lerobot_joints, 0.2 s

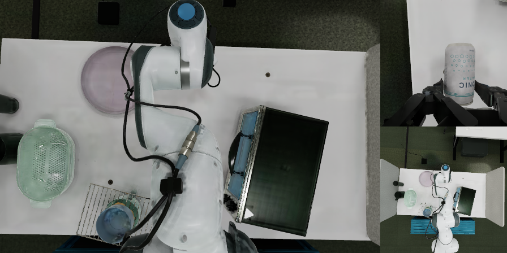R joints 4 52 -3 -74 0 127 96, 747 9 93, -1 -7 -100, -100 7 1, 57. Camera 504 28 935, 4 -2 -100, 2 -100 3
{"j1.pos": 3.9, "j2.pos": 52.3, "j3.pos": -3.0, "j4.pos": -74.0, "j5.pos": 0.2, "j6.pos": 127.1, "j7.pos": 96.5, "grip.pos": 69}

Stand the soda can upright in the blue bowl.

{"j1.pos": 4.1, "j2.pos": 51.8, "j3.pos": -2.5, "j4.pos": -74.7, "j5.pos": 0.2, "j6.pos": 125.3, "j7.pos": 94.9, "grip.pos": 22}
